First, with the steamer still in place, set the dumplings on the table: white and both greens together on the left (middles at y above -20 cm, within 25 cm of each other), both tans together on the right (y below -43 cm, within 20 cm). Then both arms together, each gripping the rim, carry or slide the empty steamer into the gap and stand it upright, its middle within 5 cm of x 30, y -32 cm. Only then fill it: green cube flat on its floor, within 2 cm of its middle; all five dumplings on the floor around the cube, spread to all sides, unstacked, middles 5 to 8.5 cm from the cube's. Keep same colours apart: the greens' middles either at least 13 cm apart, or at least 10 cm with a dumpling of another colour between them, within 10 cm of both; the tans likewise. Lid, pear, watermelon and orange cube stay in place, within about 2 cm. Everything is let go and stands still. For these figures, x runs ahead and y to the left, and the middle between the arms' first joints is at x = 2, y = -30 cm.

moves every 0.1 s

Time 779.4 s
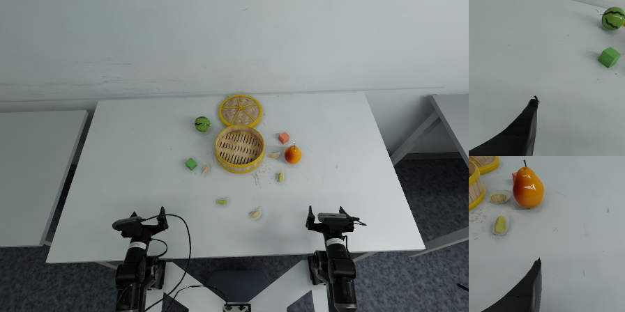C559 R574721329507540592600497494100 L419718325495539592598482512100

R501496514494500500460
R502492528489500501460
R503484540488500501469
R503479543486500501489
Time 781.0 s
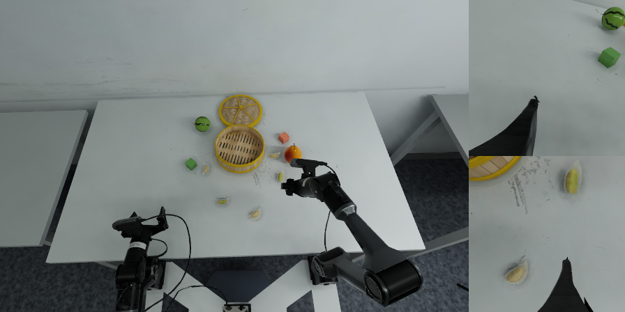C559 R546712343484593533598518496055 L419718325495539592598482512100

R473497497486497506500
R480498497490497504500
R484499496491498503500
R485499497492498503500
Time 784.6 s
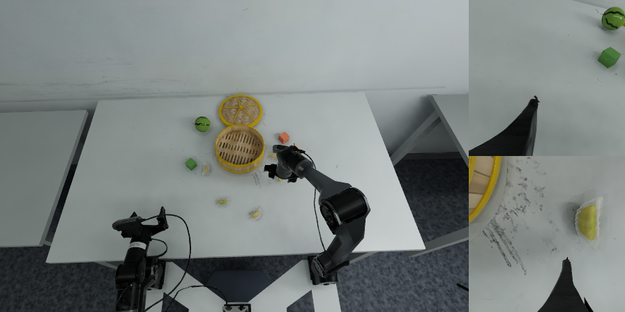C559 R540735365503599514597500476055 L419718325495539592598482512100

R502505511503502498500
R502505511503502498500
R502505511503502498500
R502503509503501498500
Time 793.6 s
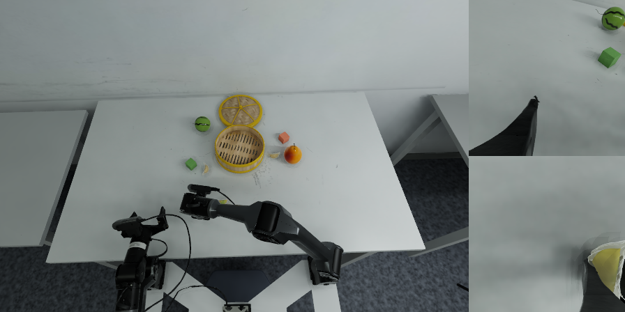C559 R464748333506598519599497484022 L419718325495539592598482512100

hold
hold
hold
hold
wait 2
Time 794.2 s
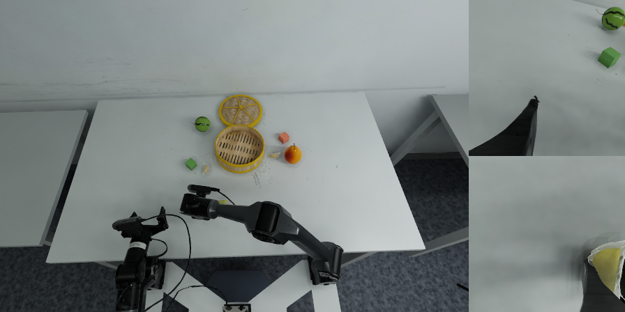C559 R464748333506598519599497484022 L419718325495539592598482512100

R500500500500499500532
R500500500500499500532
R500500500500499500520
hold
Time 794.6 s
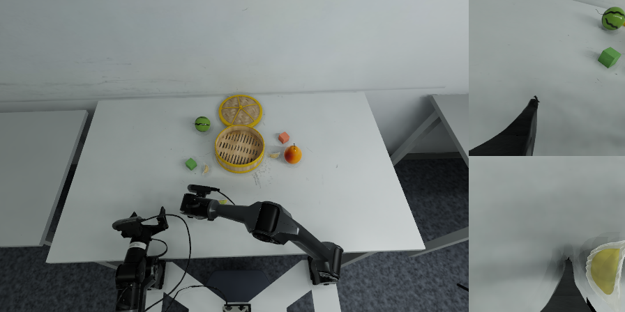C559 R464748333506598520599497484053 L419718325495539592598482512100

R500486500500501502500
R501472500500503504500
R508463500499508505500
R515457499498513506500
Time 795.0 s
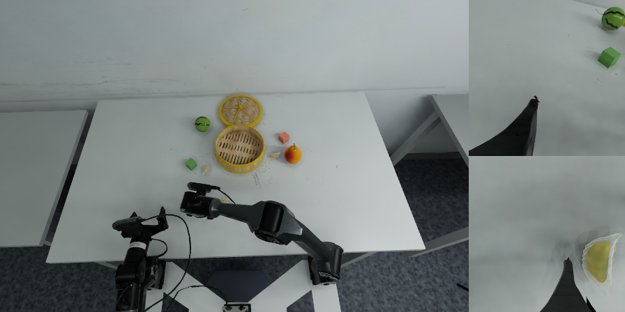C559 R464742333503598520598501482053 L419718325495539592598482512100

R528465498496517504500
R537474499494519503500
R543485499493519501500
R544490499493519501500
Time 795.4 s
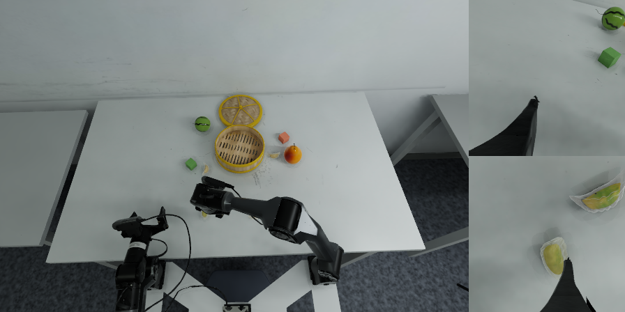C559 R476735332505599514593501464053 L419718325495539592598482512100

R542493499494519502500
R541494499495519504500
R539495500496519505500
R539495500496519505500
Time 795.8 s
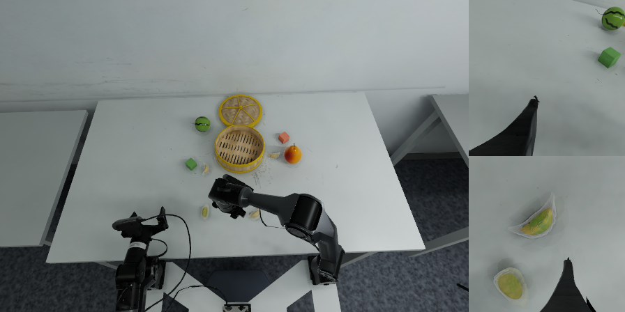C559 R490735332506599508584499446053 L419718325495539592598482512100

R539496500496518505500
R538497500496518505500
R525497500498513504500
R522497500498512503500
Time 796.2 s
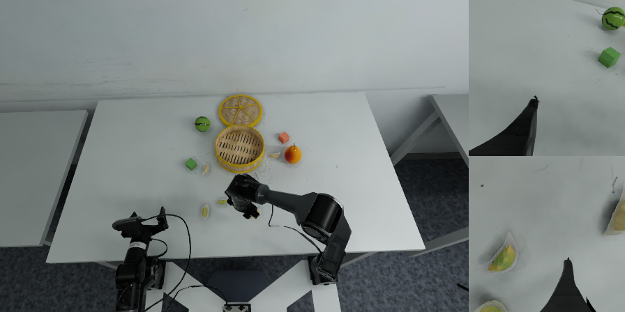C559 R502735332505600504574499433053 L419718325495539592598482512100

R520498500498511503500
R522498500497512503500
R516498500498509503500
R512499500499508503500
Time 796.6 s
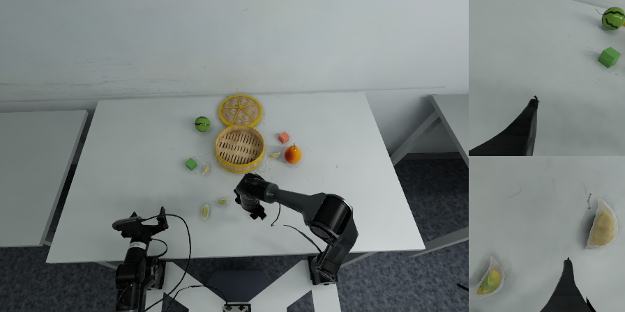C559 R509735331504600501567498426053 L419718325495539592598482512100

R509501500499507502500
R508502501499507502500
R507501501499507502500
R507501501499507503500
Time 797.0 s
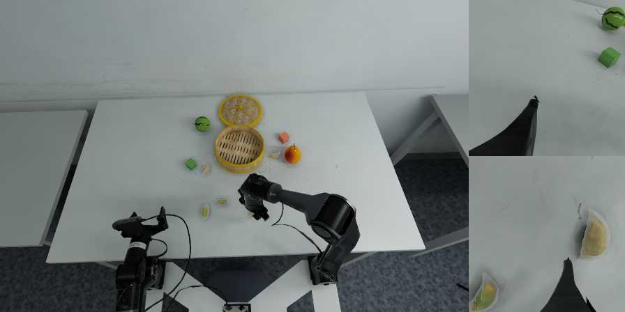C559 R512737331504600500563498422053 L419718325495539592598482512100

R507500500499506503500
R507501500499506502500
R505500500499505502500
R502498501499504502500
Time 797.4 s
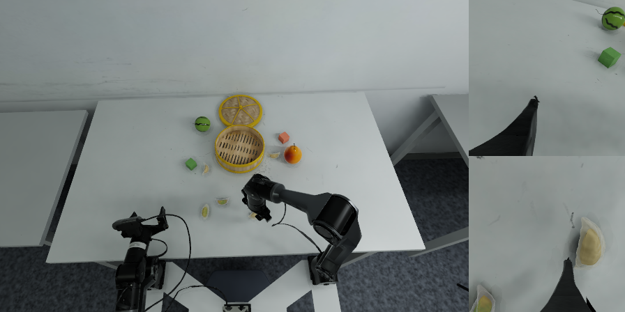C559 R514739331503600499560497420053 L419718325495539592598482512100

R500496501500503502500
R499496501500503502500
R499496501500502502500
R499496501
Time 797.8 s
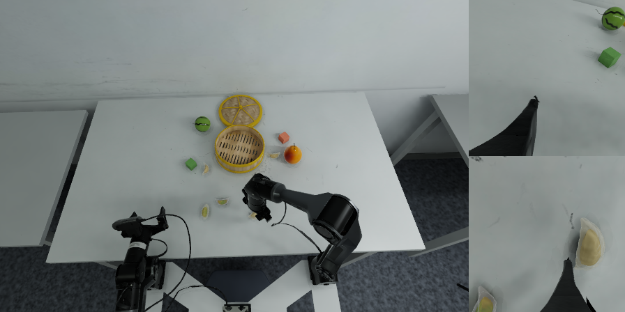C559 R514738331503600499559498419053 L419718325495539592598482512100

R499497501
R500498500
hold
hold
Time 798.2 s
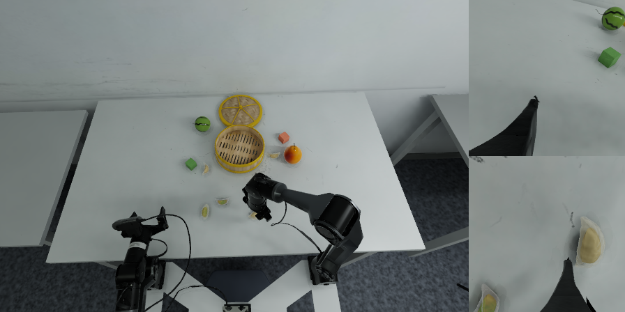C559 R514738332501600499558498419053 L419718325495539592598482512100

R499509500
R499516500500498500500
R499520499
R499521499499497499500
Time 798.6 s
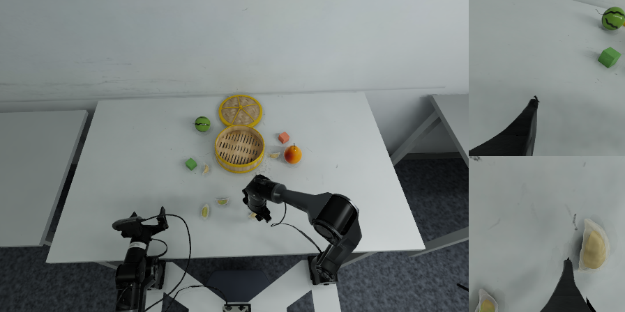C559 R513741332500600500558500419053 L419718325495539592598482512100

R499519498499497499500
R499516498499497499500
R500514498499497499500
R500514498499497499500
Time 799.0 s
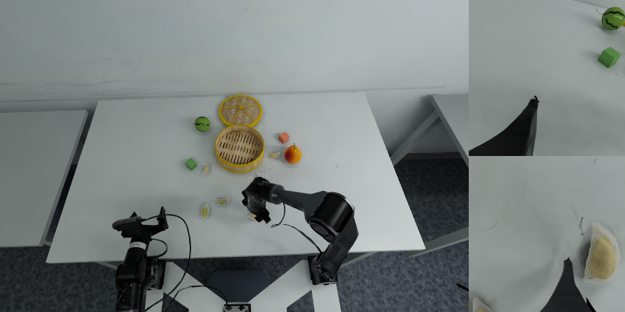C559 R513745332500600500560500420053 L419718325495539592598482512100

R500514498499497499500
R500514498499497498500
R500510498
R500507498
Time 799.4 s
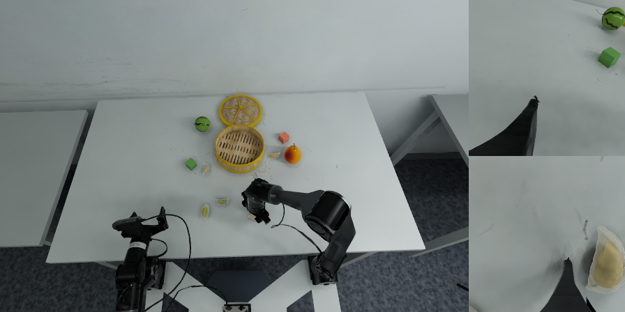C559 R513747332500600500561500420053 L419718325495539592598482512100

R501505498
R501505498
R501505498
R501505498
R501504498
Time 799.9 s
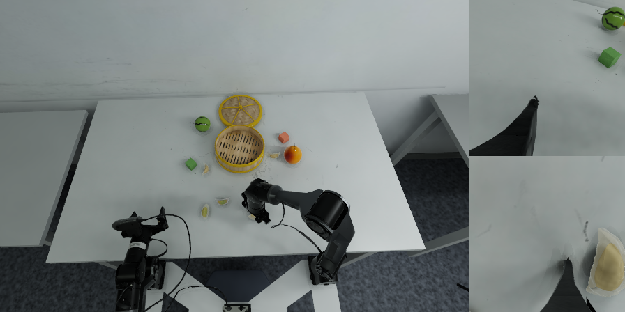C559 R513748332501600499561499421053 L419718325495539592598482512100

R500502499
hold
hold
hold
R500500500500500500495
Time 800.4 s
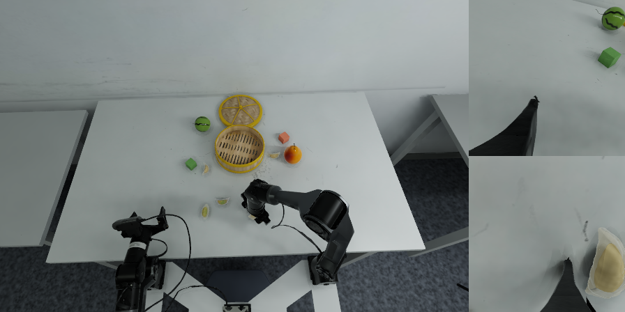C559 R513748331501600499561498421052 L419718325495539592598482512100

R500500500500500500495
R500500500500500500490
R500500500500500500490
R500500500500500500490
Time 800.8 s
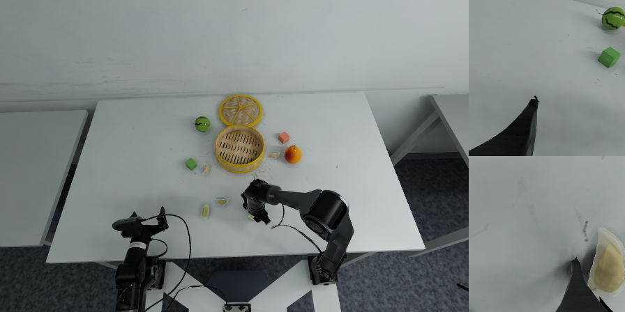C559 R513748331501600499561498421039 L419718325495539592598482512100

R500500500500500500490
R500500500500500500490
R500500500500500500490
R500500500500500500490
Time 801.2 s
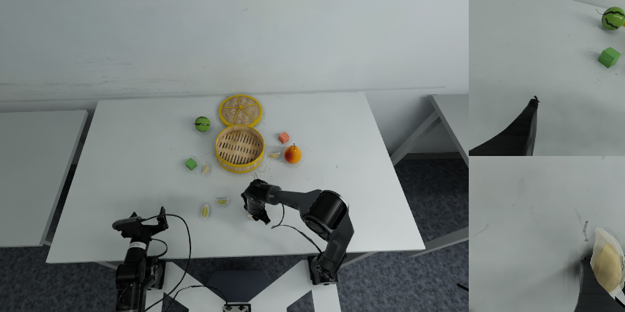C559 R513748331501600499561498421026 L419718325495539592598482512100

R500500500500500500490
R500500500500500500490
R500500500500500500495
R504488503500499500495
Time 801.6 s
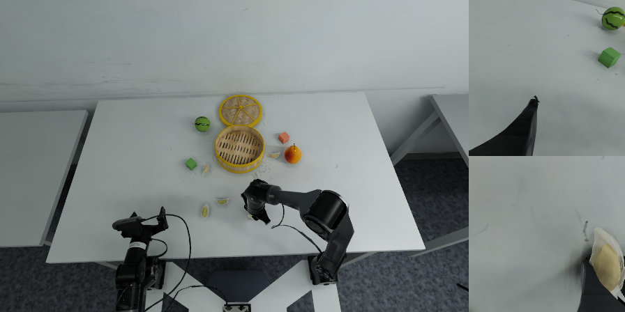C559 R513748331502600499562498421024 L419718325495539592598482512100

R507475506500498500495
R515471513500494500505
R522471520500491501500
R528478525500489501500
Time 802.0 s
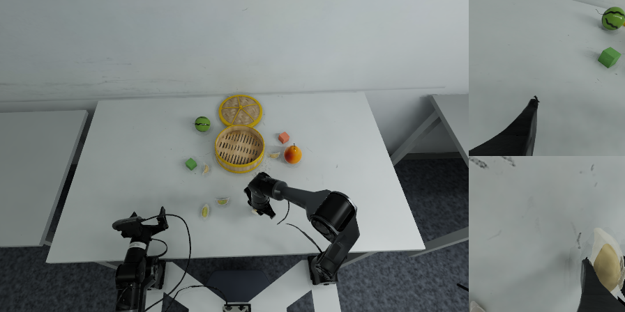C559 R518742335502600498568497426024 L419718325495539592598482512100

R531483526500488501500
R531488526501488501500
R530491527501487501500
R530494527501487501500
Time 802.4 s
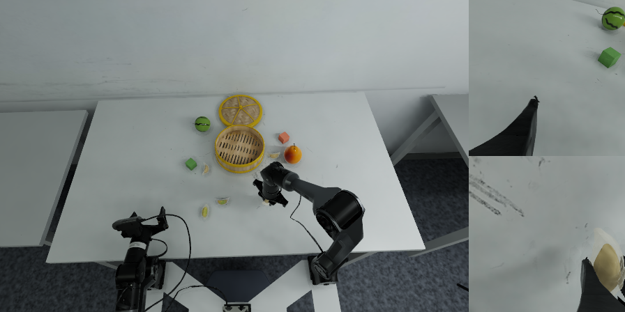C559 R528740344502600498577497437024 L419718325495539592598482512100

R531496528501487501500
R521497519500492501500
R518502517500493500500
R516505516500493500500
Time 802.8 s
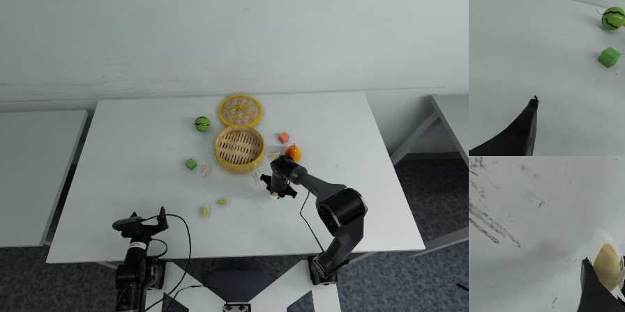C559 R536741350501600498584497446024 L419718325495539592598482512100

R516507516500493501500
R511504513501495501500
R507505511501497501500
R503507509
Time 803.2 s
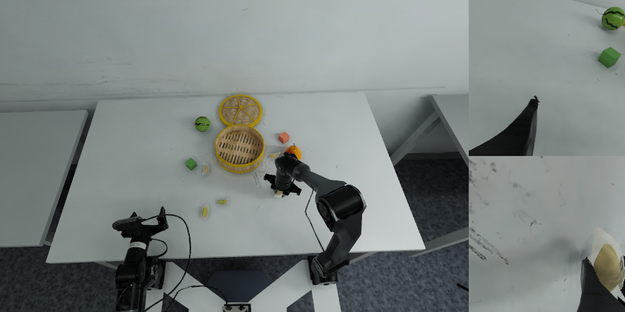C559 R539743352502600496587496452024 L419718325495539592598482512100

R503508508
R503508507
R503507506
R503508504501500501500
